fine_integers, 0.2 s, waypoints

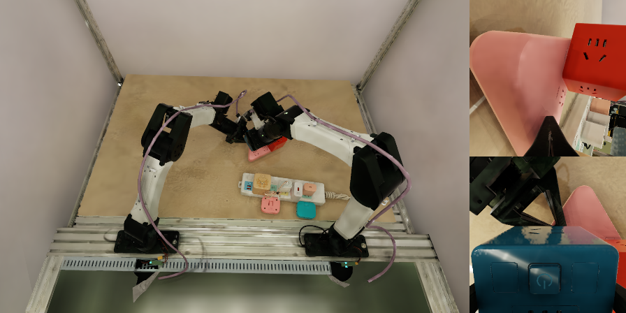R 339 -50 120, 38 23 -90, 51 -86 0, 62. L 382 -39 46, -20 -85 -49, -20 -45 87, 0. Camera -157 41 838, 51 -1 -86, 1 -100 2
33940,-4993,11972,-28413,-7769,-6598,6189,38209,-3866,4623,20533,-3309,-815,0

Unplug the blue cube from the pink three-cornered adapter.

33687,-5274,10352,-28597,-7828,-6196,2126,38315,-3389,3469,21008,-3137,-783,0
